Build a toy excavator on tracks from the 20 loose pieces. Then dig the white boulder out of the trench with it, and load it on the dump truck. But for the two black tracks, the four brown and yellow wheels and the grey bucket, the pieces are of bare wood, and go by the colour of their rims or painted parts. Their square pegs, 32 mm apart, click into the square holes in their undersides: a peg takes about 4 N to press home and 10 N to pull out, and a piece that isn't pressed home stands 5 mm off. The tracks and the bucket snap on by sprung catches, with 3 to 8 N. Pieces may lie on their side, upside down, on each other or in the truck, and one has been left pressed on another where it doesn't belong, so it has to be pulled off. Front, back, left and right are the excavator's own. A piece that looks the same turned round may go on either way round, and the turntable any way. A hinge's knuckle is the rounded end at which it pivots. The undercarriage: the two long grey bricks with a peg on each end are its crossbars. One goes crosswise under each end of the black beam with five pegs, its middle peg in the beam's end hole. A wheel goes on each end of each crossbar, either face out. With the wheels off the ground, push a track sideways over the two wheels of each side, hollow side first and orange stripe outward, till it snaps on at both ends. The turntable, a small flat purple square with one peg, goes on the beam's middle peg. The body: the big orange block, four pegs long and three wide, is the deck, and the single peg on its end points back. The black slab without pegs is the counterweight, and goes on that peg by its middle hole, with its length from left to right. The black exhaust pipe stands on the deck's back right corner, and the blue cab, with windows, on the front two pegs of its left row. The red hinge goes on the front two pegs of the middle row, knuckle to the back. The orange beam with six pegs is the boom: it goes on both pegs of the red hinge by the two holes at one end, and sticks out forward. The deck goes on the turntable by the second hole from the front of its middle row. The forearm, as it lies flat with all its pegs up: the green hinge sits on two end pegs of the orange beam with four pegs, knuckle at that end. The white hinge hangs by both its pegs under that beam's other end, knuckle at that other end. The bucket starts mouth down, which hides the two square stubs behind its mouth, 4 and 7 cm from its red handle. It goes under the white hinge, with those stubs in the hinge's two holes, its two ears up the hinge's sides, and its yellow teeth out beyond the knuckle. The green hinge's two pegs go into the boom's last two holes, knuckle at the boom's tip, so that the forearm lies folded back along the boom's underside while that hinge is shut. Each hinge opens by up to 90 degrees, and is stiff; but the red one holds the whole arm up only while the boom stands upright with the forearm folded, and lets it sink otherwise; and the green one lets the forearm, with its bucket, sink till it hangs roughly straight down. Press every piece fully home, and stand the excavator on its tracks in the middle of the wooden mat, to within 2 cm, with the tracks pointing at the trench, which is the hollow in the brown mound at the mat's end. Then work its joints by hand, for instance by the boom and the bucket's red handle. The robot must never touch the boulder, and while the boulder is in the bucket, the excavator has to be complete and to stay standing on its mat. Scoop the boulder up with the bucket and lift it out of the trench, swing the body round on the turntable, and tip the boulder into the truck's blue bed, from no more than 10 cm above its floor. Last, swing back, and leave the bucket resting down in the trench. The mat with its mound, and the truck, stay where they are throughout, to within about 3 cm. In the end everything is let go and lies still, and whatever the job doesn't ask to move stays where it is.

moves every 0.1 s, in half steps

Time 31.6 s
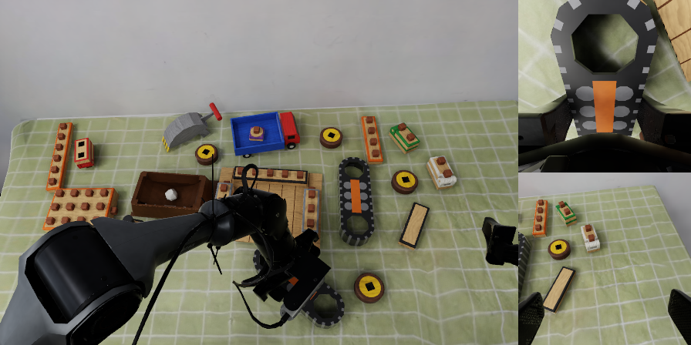C557 R589632308510564577599500487100 L509678301527594478568497573065

L498504496498500501516
L499500498500500500510
L503488507
L504486509
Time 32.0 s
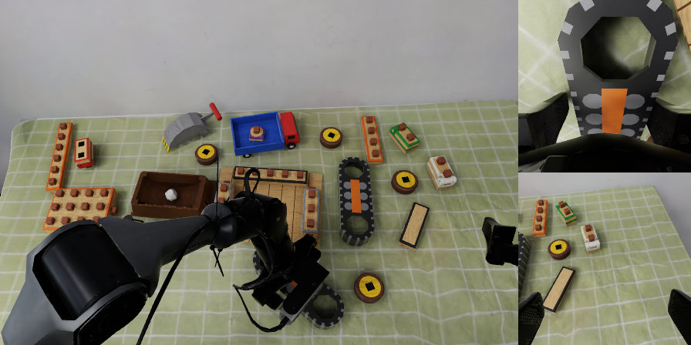C557 R589632308510564577599500487100 L508680299525594476568500573077

L504486509
L499470512
L494456516
L487442528504494498500
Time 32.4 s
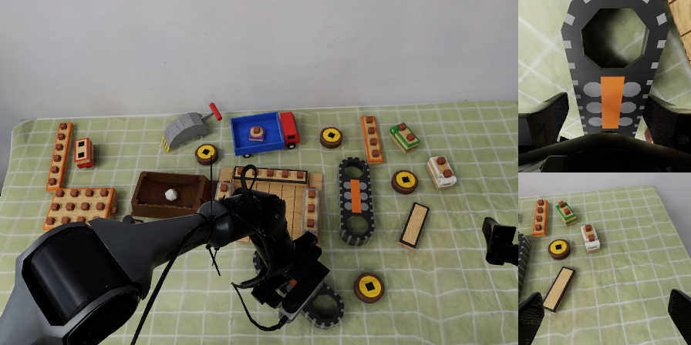C557 R589632308510564577599500487100 L509676299526594476569499573077

L482436542503488501500
L478450561504474503500
L477466575503464505500
L476478582503456505500
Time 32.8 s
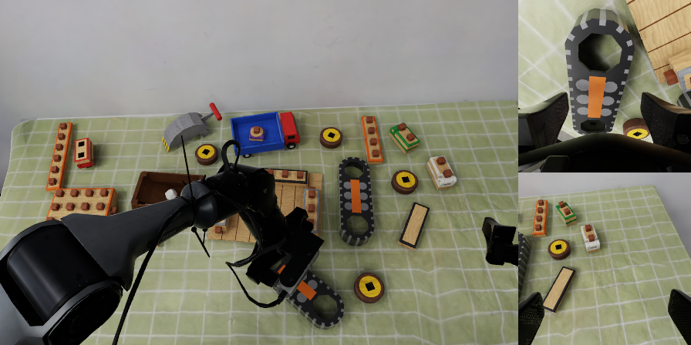C557 R589632308510564577599500487100 L506669307528594480561499580077

L476482582503454505500
L472486582503454505500
L469488581501454506500
L467490580501452506500
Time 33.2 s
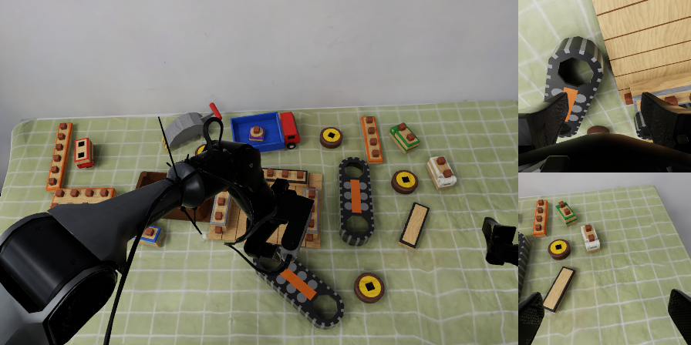C557 R589632308510564577599500487100 L502665321531595490536499593077

L465490580501452506500
L462492580500452504500
L459494579500454504500
L457496578502454504500
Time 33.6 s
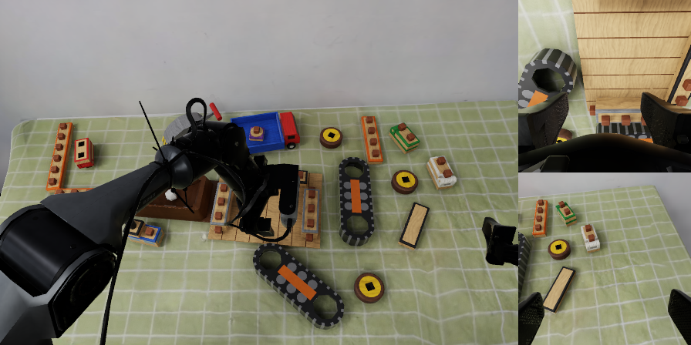C557 R589632308510564577599500487100 L497663332531595498510499599077

L454496577502452504500
L452498577501452502500
L451498580503452501500
L449500579503452501500
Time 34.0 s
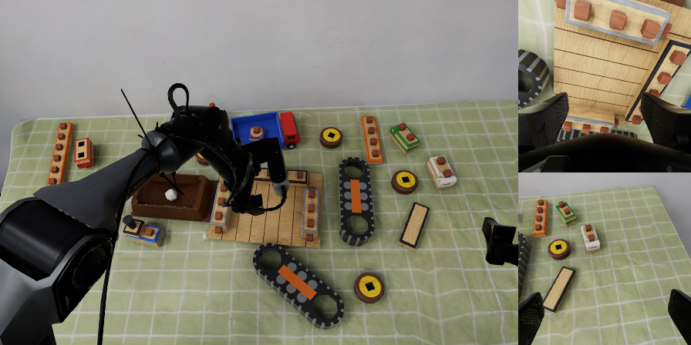C557 R589632308510564577599500487100 L491662342530595504488500599077

L446500578503452501500
L445502576504452500500
L442504575504452500500
L441506576505452497500
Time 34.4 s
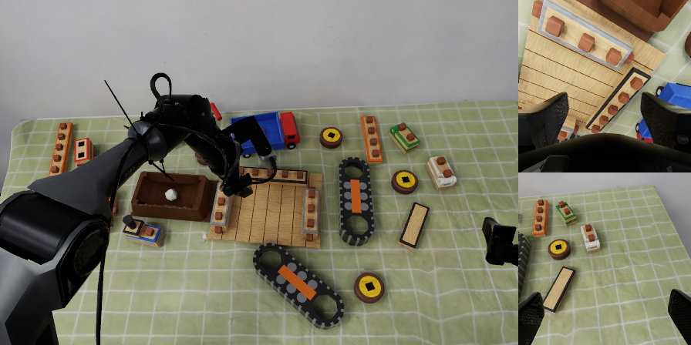C557 R589632308510564577599500487100 L482663353527596511460501592077

L437506578505452497500
L434506577507450497500
L434506575508450498500
L435506570508454498500
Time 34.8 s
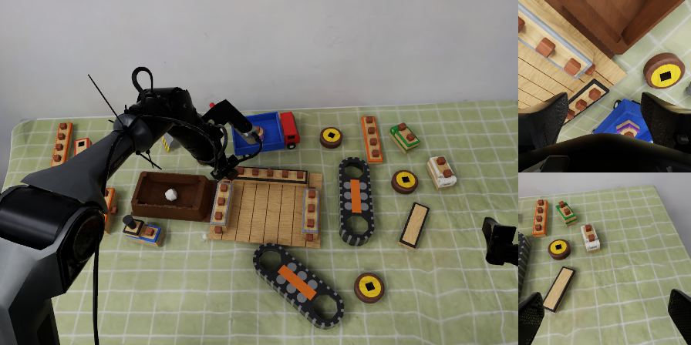C557 R589632308510564577599500487100 L473664362525595519437501578077

L441504563507460497500
L450502554507468497500
L466500540506478499500
L472500535506482499500
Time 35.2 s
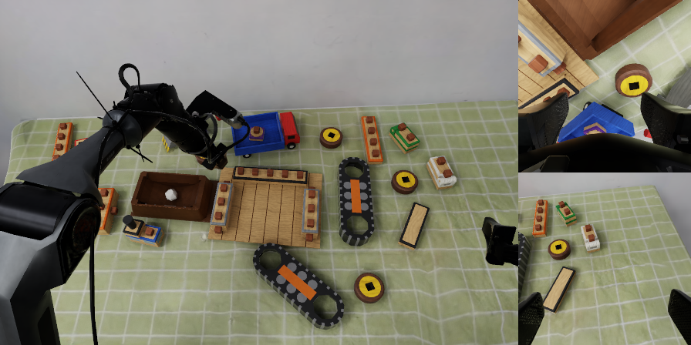C557 R589632308510564577599500487100 L466665368523595523426501567077

L473500532506484499500
L471500533507484501500
L471500531507484501500
L472500531507486501500
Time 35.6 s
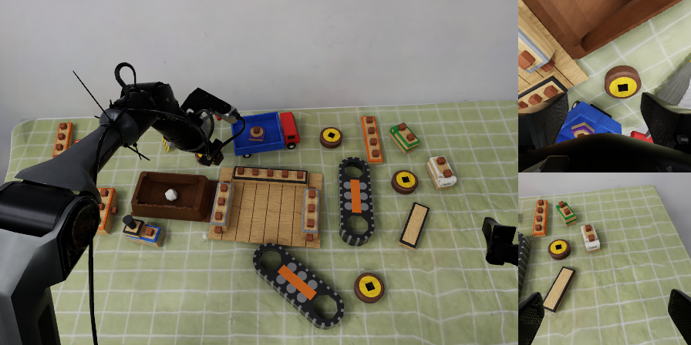C557 R589632308510564577599500487100 L463665370521594525421501561077

L474500530506486499500
L476500529506488499500
L476498529507488501500
L481498525507492501500
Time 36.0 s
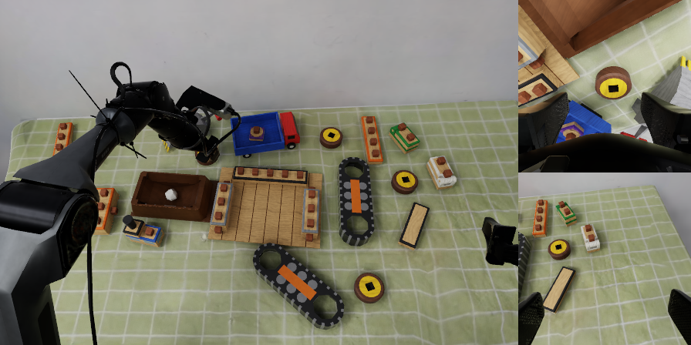C557 R589632308510564577599500487100 L461665372520594527418502557077

L485498520507494501500
L489498518507496501500
L490498516505496502500
L490500516505496502500
